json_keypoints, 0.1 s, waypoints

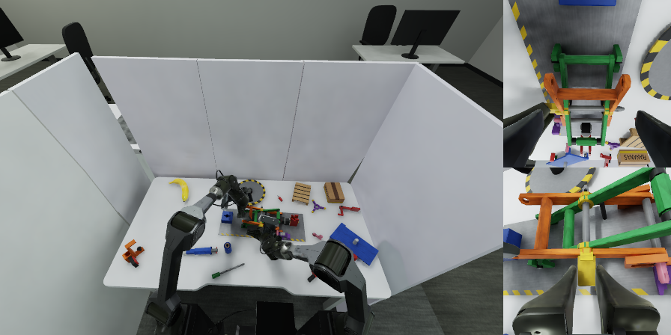R 340 0 55, 67 17 -72, -3 -97 -26, 19. L 416 59 104, -1 -41 -91, 100 -3 0, 99. Camera -95 19 944, 68 4 -73, 5 -100 0
{"right": {"points": [259.3, -20.6, 141.7, 340.3, 19.3, 60.2, 339.3, -18.6, 50.1]}, "left": {"points": [417.8, 108.6, 213.8, 475.6, 57.6, 104.3, 356.7, 61.1, 104.5]}}

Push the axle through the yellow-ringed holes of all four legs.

{"right": {"points": [258.9, -20.6, 141.4, 340.0, 14.2, 58.8, 339.5, -13.6, 51.5]}, "left": {"points": [417.9, 109.1, 213.6, 475.0, 57.4, 103.9, 355.5, 61.4, 104.9]}}
